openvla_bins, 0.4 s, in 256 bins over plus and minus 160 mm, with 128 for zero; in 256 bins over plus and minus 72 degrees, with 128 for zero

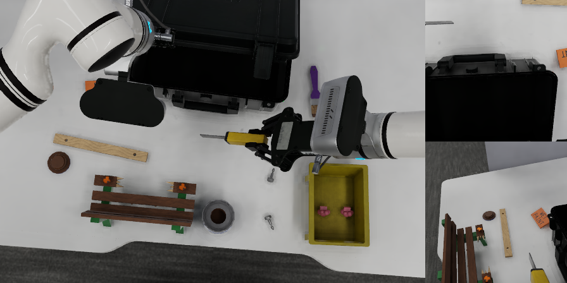R 66 -2 807, -73 2 69, 24 -92 29, 16. L -92 -156 798, 5 -16 99, -99 -13 3, 32. Camera 975, 0 -23 -97

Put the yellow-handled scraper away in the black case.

161 89 142 138 125 155 0 128 128 128 128 128 128 0
